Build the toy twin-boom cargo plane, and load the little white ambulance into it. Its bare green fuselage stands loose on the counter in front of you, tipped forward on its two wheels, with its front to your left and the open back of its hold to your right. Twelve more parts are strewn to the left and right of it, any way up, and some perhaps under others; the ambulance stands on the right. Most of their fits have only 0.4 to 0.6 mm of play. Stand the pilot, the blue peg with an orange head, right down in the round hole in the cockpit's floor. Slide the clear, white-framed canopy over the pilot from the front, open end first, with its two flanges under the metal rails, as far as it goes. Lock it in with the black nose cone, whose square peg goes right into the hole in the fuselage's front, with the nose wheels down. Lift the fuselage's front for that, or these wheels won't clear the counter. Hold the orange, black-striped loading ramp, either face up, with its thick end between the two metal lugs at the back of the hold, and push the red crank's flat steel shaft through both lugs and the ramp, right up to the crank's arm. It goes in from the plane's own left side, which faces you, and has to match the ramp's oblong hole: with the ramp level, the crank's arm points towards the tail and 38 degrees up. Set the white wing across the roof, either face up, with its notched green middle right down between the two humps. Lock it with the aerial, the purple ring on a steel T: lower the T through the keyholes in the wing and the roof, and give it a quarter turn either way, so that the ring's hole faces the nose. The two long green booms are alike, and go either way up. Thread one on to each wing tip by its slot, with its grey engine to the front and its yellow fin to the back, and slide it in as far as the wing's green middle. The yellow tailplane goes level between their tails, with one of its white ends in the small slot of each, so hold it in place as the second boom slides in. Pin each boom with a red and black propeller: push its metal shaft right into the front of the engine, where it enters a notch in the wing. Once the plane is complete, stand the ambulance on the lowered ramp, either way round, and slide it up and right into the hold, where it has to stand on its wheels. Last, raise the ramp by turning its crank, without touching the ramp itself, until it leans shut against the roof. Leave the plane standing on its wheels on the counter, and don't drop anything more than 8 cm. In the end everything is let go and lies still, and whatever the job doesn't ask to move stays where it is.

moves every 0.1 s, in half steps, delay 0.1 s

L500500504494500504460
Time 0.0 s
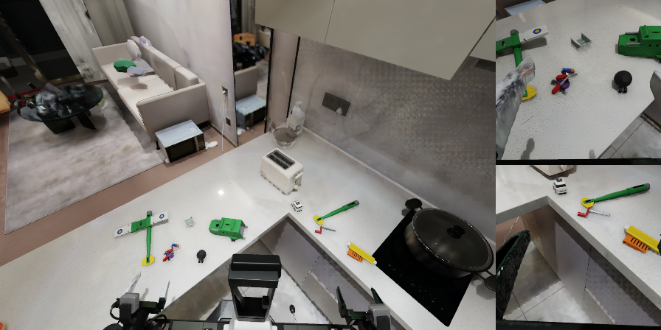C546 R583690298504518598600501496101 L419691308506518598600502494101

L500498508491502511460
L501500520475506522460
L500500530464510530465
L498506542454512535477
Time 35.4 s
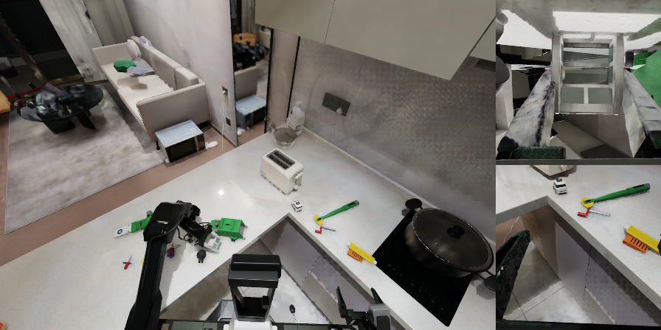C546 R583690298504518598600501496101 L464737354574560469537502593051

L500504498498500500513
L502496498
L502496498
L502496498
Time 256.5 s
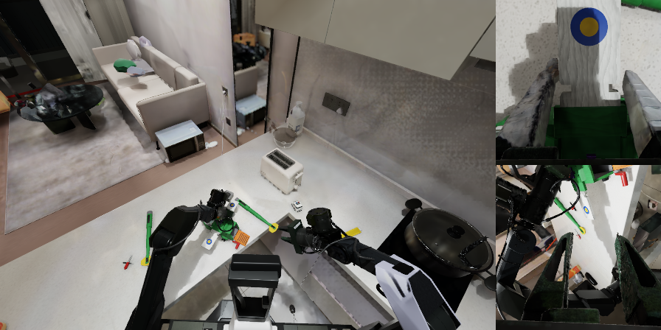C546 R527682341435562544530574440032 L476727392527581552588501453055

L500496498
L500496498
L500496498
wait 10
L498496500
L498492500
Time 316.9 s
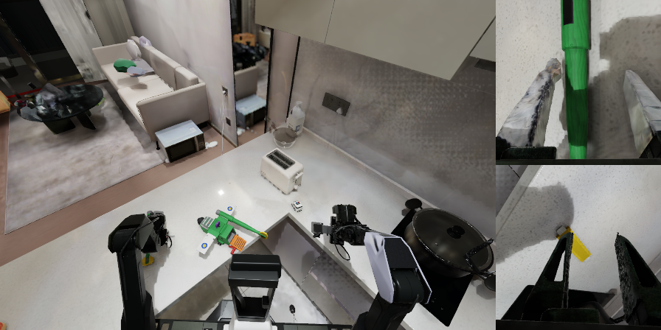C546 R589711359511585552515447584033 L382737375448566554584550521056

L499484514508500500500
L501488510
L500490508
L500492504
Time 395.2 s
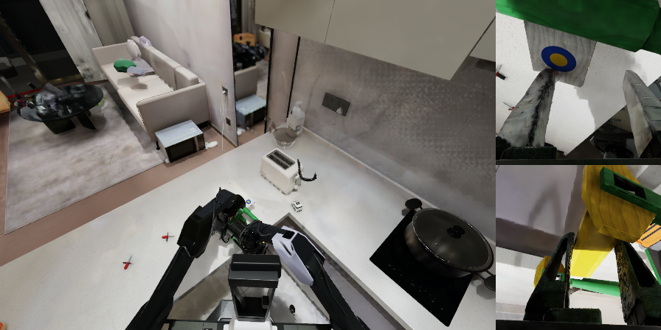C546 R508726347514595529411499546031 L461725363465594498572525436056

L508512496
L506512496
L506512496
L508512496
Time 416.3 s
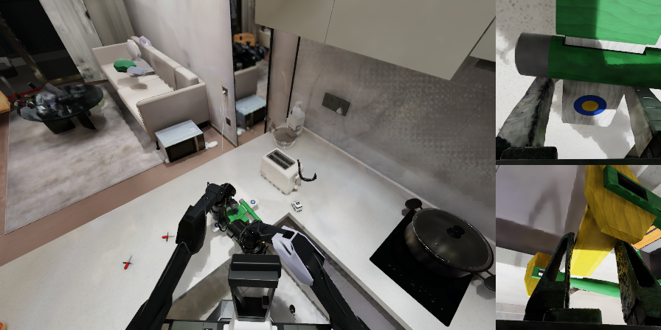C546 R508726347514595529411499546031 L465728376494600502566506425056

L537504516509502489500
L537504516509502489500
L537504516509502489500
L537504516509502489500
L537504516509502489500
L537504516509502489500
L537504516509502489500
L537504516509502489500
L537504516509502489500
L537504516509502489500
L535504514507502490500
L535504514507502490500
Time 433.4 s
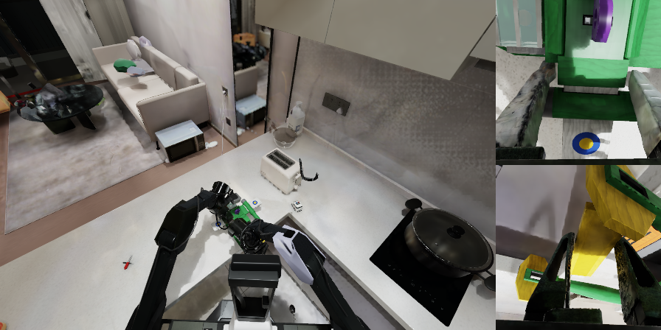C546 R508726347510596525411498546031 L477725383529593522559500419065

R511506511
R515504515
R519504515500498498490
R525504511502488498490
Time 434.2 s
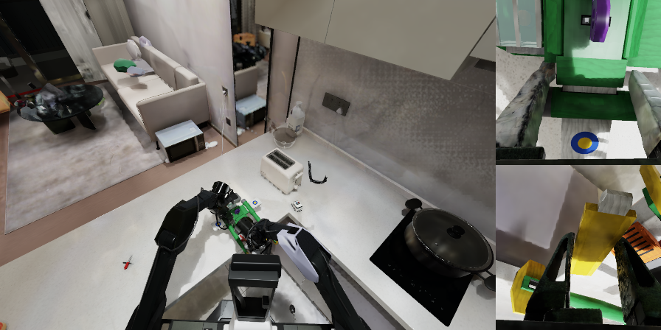C546 R511729346505598521404499528031 L477725383530593522559500419065

R510484501504488502490
R498486500504496502490
R492490498
R490492499
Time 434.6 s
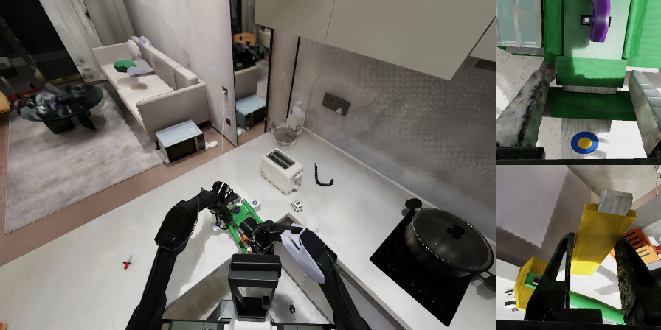C546 R512728345503598521402499520031 L477725383530593522559500419065

R492494500
R496494504
R500496508
R505496510
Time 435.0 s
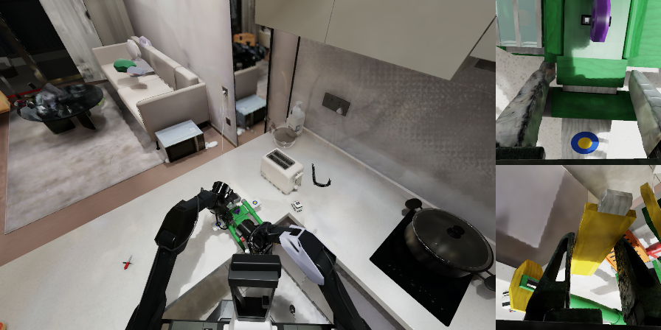C546 R510728343502598521402498519031 L477725383530593522559500419065

R505496510
R505496510
R505496510
R504496508
R504498504
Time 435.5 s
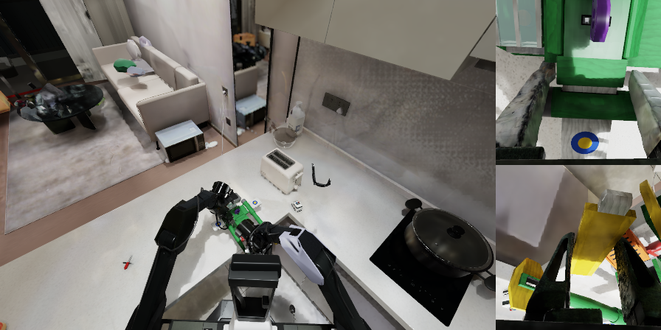C546 R510728344502598522402498520031 L477725383530593522559500419065

R502498502
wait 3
R502494502 L500502500502502500500
R500490502 L500502500502504498500
R500476500 L502502500502506498500
R498466500 L502502502502508498500
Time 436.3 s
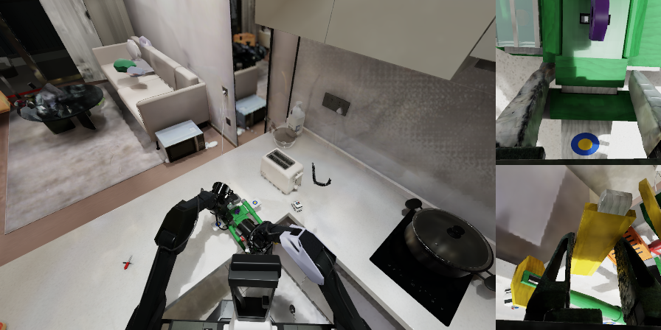C546 R511727344503598522402499520031 L477725383530593522558501418065

R496460502 L502504502502508498500
R496458502 L500504502500506498500
R496458500 L500504500
R496456500 L500504500
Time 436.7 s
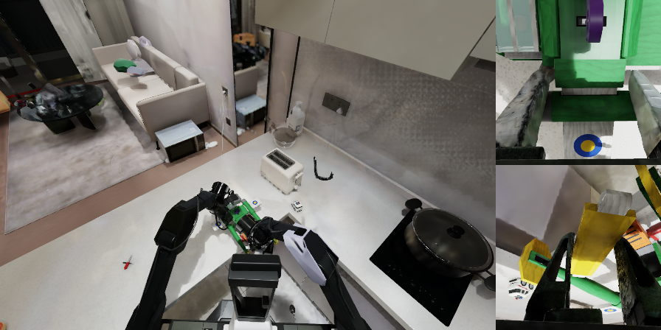C546 R511721344504598522402499521031 L477725383532592521554501416065

R494452500 L500506500
R496450500 L500506500
R494460498 L500504500
R494470498
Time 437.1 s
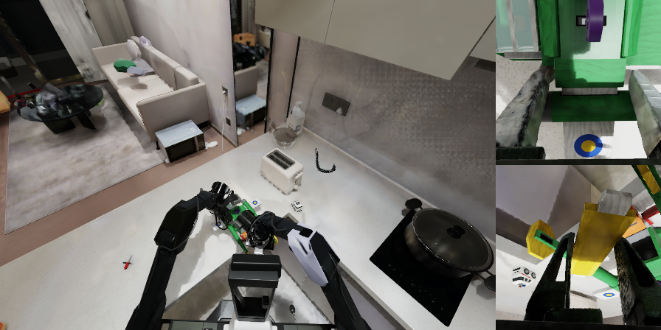C546 R511712345503598522402499521031 L477725383532592521554501416065

R496484498
R496494498
hold
hold
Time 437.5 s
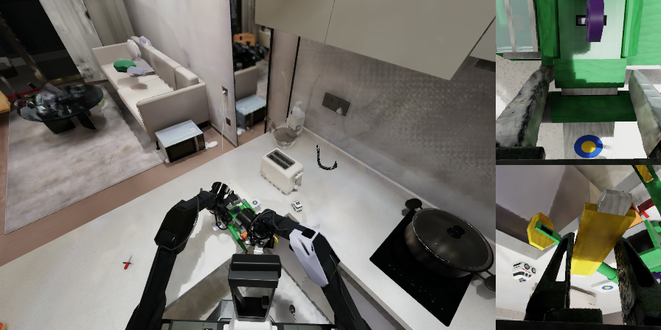C546 R511710345503597522402498521031 L477725383532593521554500416065

hold
hold
hold
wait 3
L500500500500500500476
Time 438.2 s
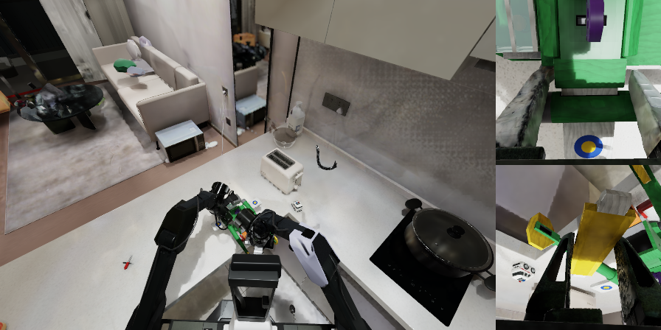C546 R511710344503597522402498521030 L477725383532593521554500416065

L500500500500500500476
L498500502502500500485
L498500504502500502488
L498498504502500500488
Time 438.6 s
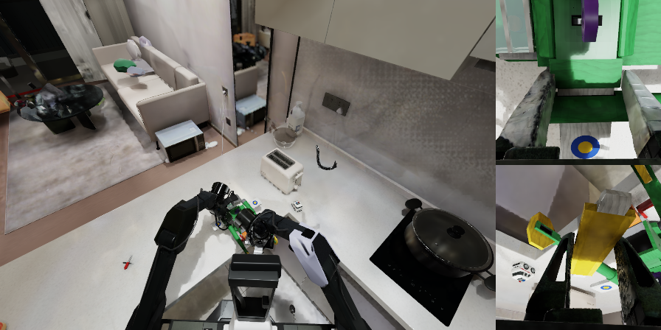C546 R511710344503597522402498521030 L478726383533592520553499415054

L498500504500498500488
hold
hold
hold
hold
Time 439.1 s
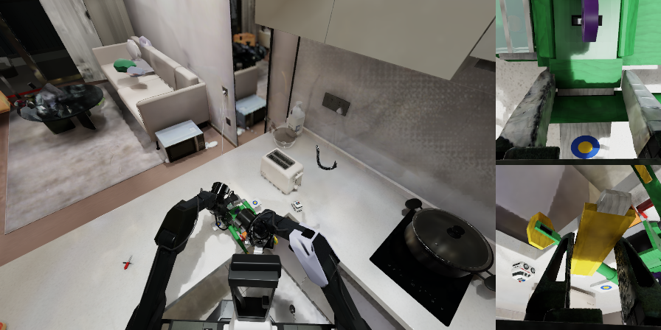C546 R511710344503597522402498521030 L478726383533592520553499415054

hold
L496500500502496502490
L492498498502492502490
L487496491502484502490
L483494483500480502490
L477496477498478502490
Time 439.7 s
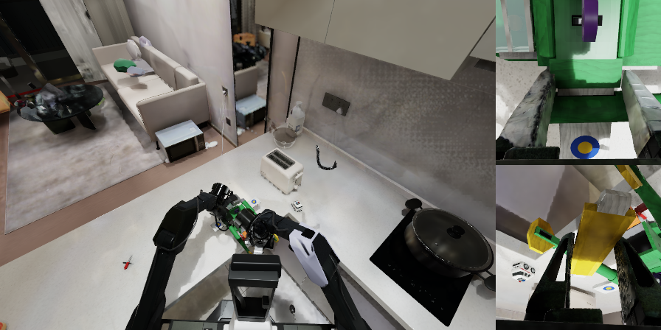C546 R511710344503597522402498521030 L477726382532592523560500420054

L474496471498480502490
L472496466496480504490
L474496463496480504490
L478496461494480502490
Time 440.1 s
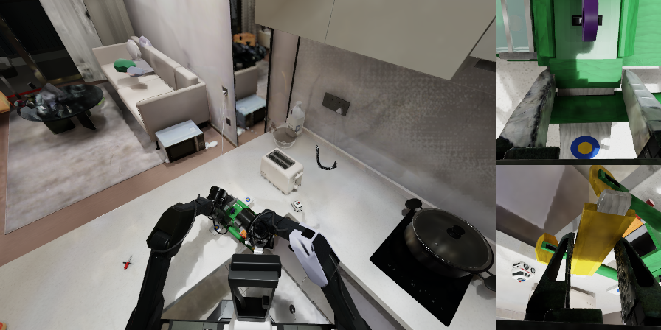C546 R511710344503597522402498521030 L473725380527592530572501431054

L480496459494480502490
L482496459494480502490
L484496459494482502490
L484496459494482502490
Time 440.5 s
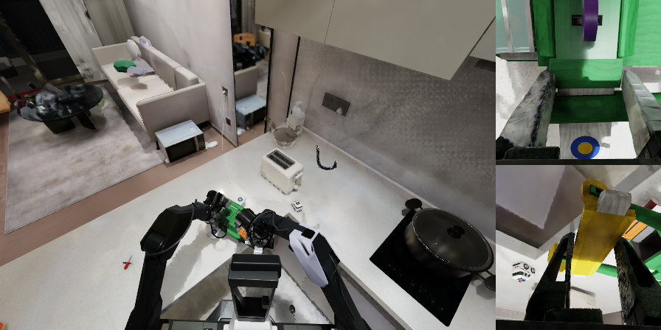C546 R511710344503597522402498521030 L469726377521592533583501445054

L484498459494482502490
L488498463496488502490
L494498468496494500490
L498498474
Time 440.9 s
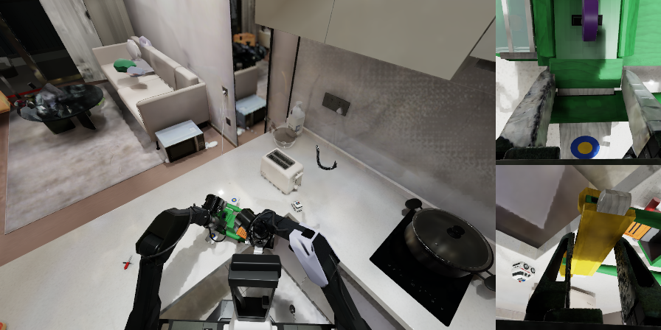C546 R511710344503597522402498521030 L466726374517592536590501456054

L501498476494504502490
L503498478494504502490
L503498478494504502490
L503498478494506502490
L503498478494506502490
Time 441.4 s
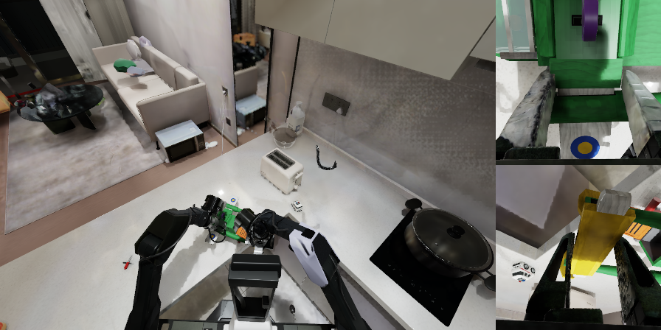C546 R511710344503597522402498521030 L465726373516592536591501457054

L503498482496504500490
L505498488
L506498494
L506498498
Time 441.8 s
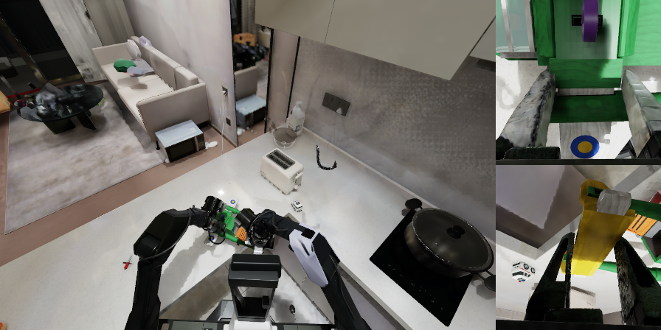C546 R511710344503597522402498521030 L465726371515593534590501456054

L506498498
L504498498
L504500500
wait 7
L502500502500500500514
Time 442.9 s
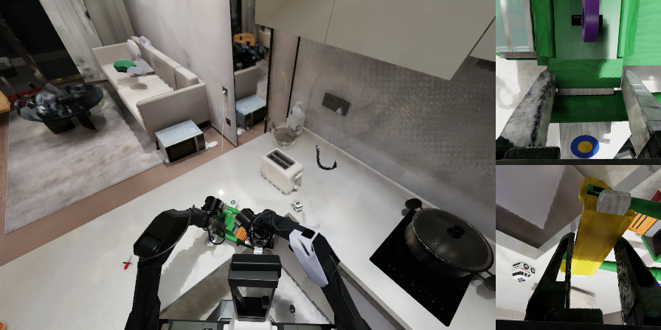C546 R511710344503597522402498521030 L465725371516593534590501456054

L502500500500500500513
L500500502500500500509
L492500504
L492500504
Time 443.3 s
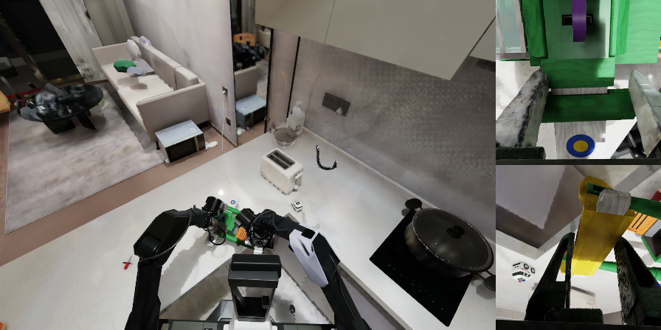C546 R511710344503597522402498521030 L466725370517593533589500455065

L494500504
L494494500
L494488498
L492468492
L489452491500496500500
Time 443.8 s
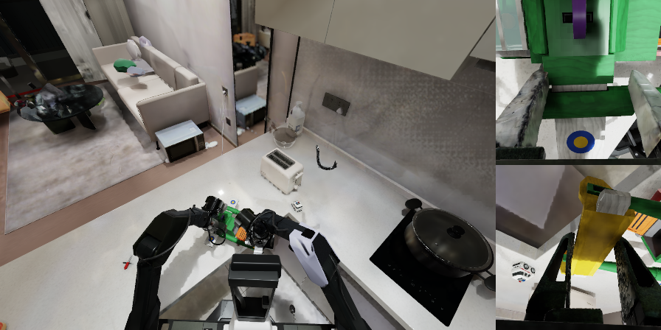C546 R511710344503597522402498521030 L466724369517593532589500454065

L482444499500486496500
L475444512498476492500
L463460526493458486500
L454472541491444483500
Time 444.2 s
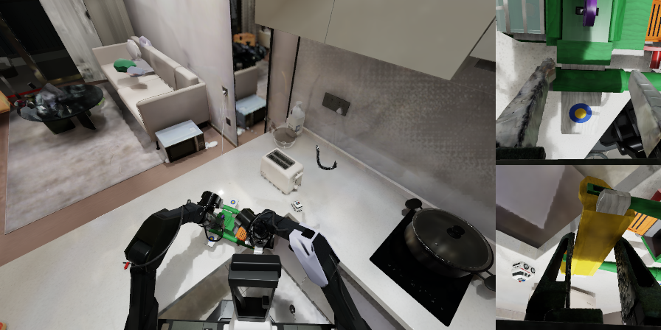C546 R511710344503597522402498521030 L463715369517593532594495466065

L449488547489438483500
L449502549487438483500
L447518547487438481500
L447526549487436481500
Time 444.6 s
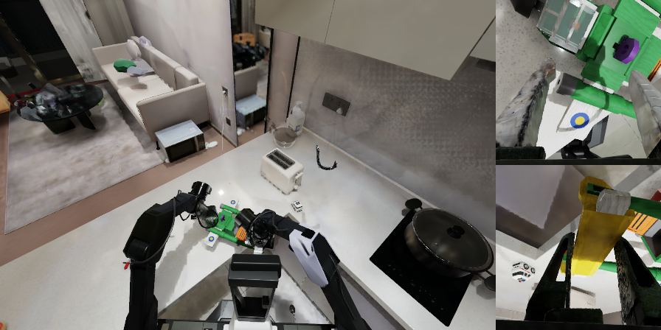C546 R511710344503597522402498521030 L455711378516593533598480508065

L445536547485436481500
L447544547485438481500
L445556547485436481500
L447564547487436481500
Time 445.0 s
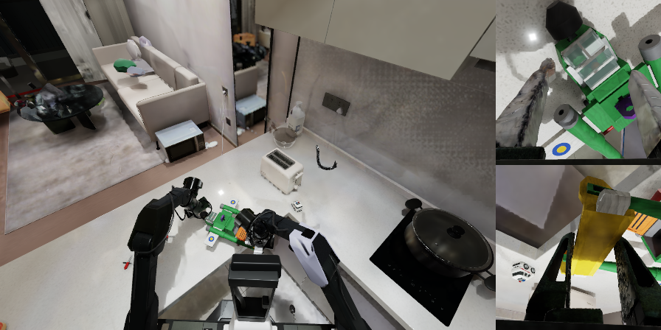C546 R511710344503597522402498521030 L446717387516593532580469551065

L448572543487442483500
L452574541487446485500
L464558528489460489500
L475542520494476492500
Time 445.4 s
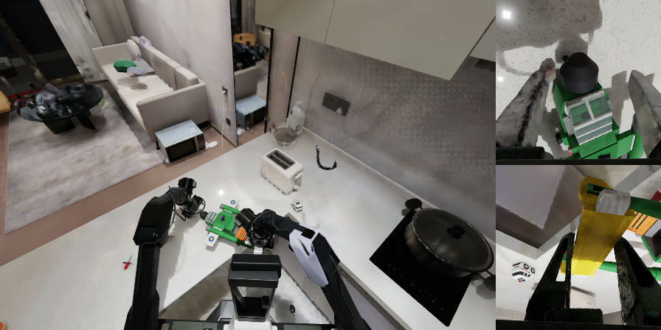C546 R511710344503597522402498521030 L438728395516594530550466580065

L486522509498488496500
L490508505
L494506500
L494504498
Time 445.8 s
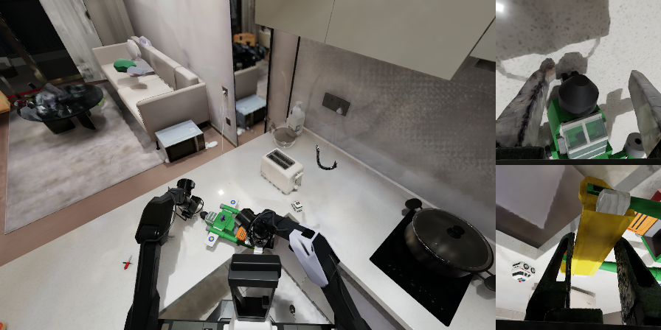C546 R511710344503597522402498521030 L436732397516594530543466584065

L494504500
L494504500
L496504500
L498504498
hold
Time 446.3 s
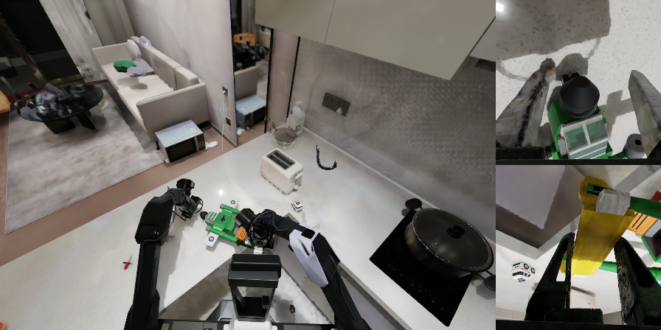C546 R511710344503597522402498521030 L435732397516594530542466584065

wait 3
L500500500500500502460
L500500500500500502460
L500500500500500500460
L502500500500500500467
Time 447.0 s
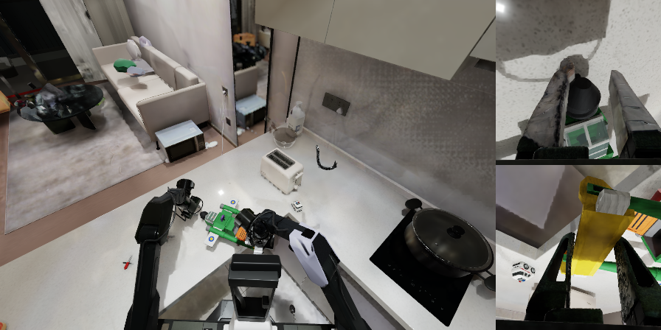C546 R511710344503597522402498521030 L435732397515594530542466584027

L500500500500500500479
hold
hold
hold
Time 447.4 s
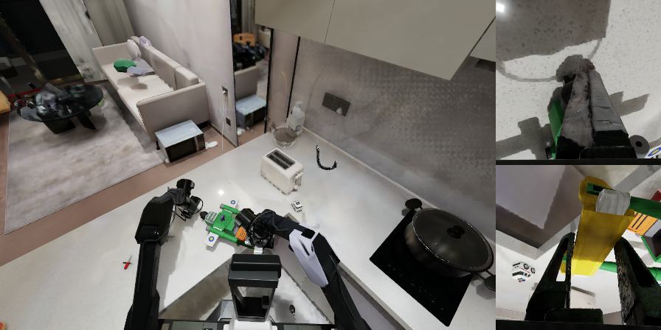C546 R511710344503597522402498521030 L435732397515594530542466584000

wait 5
L502506500
L502512498
L504522498500498502500
L504528496
L508524496500498500500
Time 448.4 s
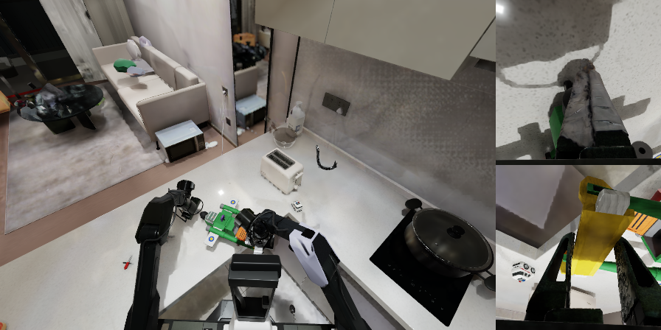C546 R511710344503597522402498521030 L435734397515594531541466584000

L512516493
L514506495
L516500495
L516498495
